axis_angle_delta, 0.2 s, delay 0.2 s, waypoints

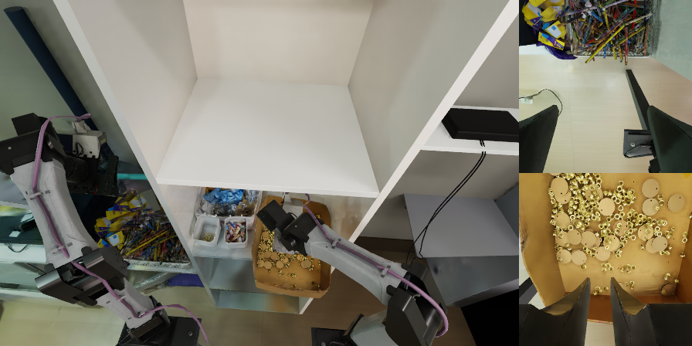R 244 -69 151, 49 -2 -87, -7 -100 -1, 19. L 273 447 351, 50 3 -86, 0 -100 -3, 87. Camera -93 0 899, 64 3 -77, 7 -100 2

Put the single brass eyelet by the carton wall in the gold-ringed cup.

right position: 0.5 -0.6 0.3; rotation: -0.34 -0.88 -0.33 3.0; gripper: 1.9
left position: 0.0 0.0 0.0; rotation: 0.41 -0.91 -0.08 0.1
